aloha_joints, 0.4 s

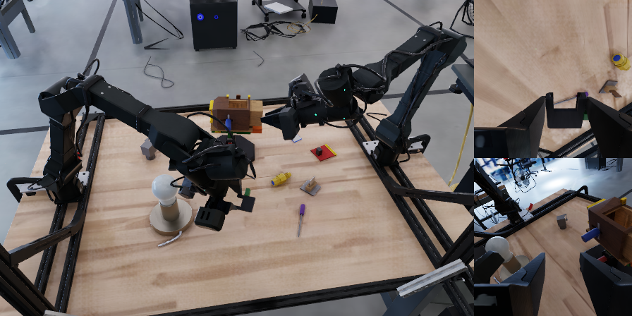R joints 23 77 54 -8 44 39, -33 -75 251, 42 84 -35, 82 -52 -26, 30. L joints -28 114 93 -46 -21 -172, -167 23 121, 15 -48 -86, 81 -44 38, 35. Camera -659 95 726, 72 -11 -69, -15 -99 0
[-0.488, 1.993, 1.617, -0.799, -0.373, -2.999, 0.44, 0.408, 1.340, 0.942, -0.136, 0.775, 0.683, 0.38]

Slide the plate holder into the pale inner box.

[-0.491, 1.940, 1.581, -0.772, -0.451, -2.973, 0.00, 0.485, 1.431, 1.029, -0.180, 0.889, 0.812, 0.36]
